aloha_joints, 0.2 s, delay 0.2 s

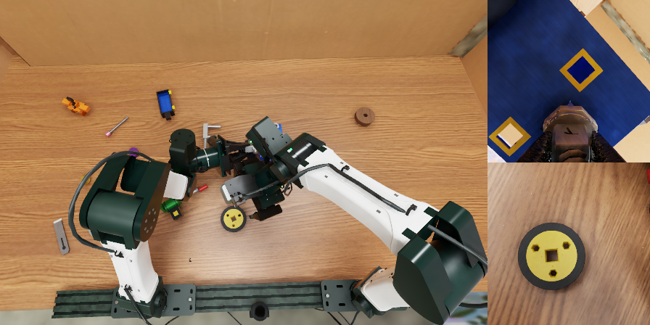R joints 38 99 71 -50 -30 -74, 228 26 127, -16 48 -86, 91 40 5, 89. L joints -14 120 42 59 56 -120, 374 19 90, 31 -93 -18, 72 10 69, 18. Camera 62 39 785, 37 -2 -93, -3 -100 1
[-0.243, 2.096, 0.732, 1.024, 0.986, -2.086, 0.20, 0.661, 1.730, 1.240, -0.880, -0.517, -1.295, 0.98]

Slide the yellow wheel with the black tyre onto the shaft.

[-0.252, 2.103, 0.743, 1.020, 0.983, -2.086, 0.08, 0.697, 1.822, 1.164, -0.778, -0.524, -1.303, 0.99]
